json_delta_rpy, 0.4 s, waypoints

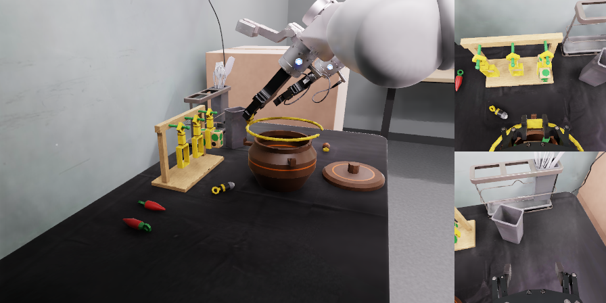R 542 -216 161, 76 -14 -64, -16 -99 3, 70. L 558 0 168, 64 -1 -77, 0 -100 0, 24. Camera 275 695 364, 42 -83 -37, -90 -44 -2

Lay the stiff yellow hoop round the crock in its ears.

{"right": {"rotation": {"roll": -0.1, "pitch": 0.0, "yaw": 0.0}, "grip": 1.00}, "left": {"position": {"x": 0.6, "y": 0.9, "z": -12.9}, "rotation": {"roll": 0.4, "pitch": 0.1, "yaw": 1.5}, "grip": 0.00}}
